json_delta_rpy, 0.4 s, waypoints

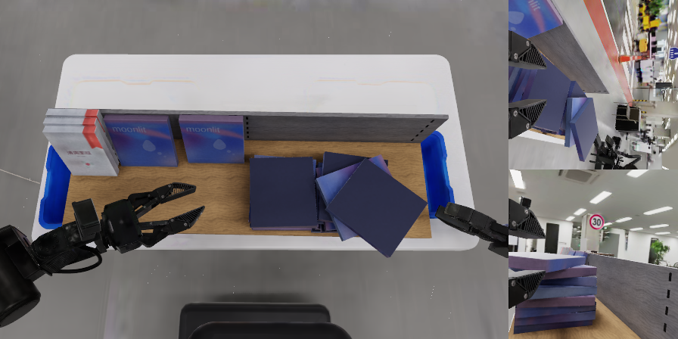R 320 -383 251, 45 89 -4, 6 -8 -99, 39. L 320 121 315, 42 -87 -27, -90 -44 1, 37. Camera 165 3 1002, 30 1 -95, 2 -100 0

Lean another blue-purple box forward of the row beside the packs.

{"right": {"position": {"x": -8.8, "y": -1.1, "z": -15.5}, "rotation": {"roll": 4.4, "pitch": 3.2, "yaw": -1.9}, "grip": 0.36}, "left": {"position": {"x": 0.0, "y": -0.6, "z": -0.2}, "rotation": {"roll": 0.0, "pitch": 0.2, "yaw": 0.2}, "grip": 0.37}}
